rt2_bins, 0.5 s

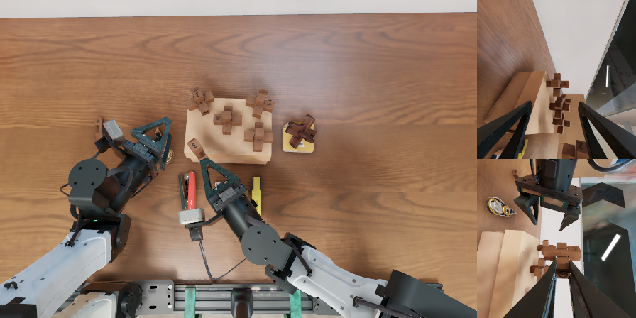R 264 67 189, 83 56 -3, 1 3 100, 17. L 347 160 152, 84 -49 -21, 12 -21 97, 69. Camera 145 4 705, 25 1 -97, 0 -100 -1

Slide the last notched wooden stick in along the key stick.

0 125 147 140 126 121 181 255 154 168 112 194 148 145 110
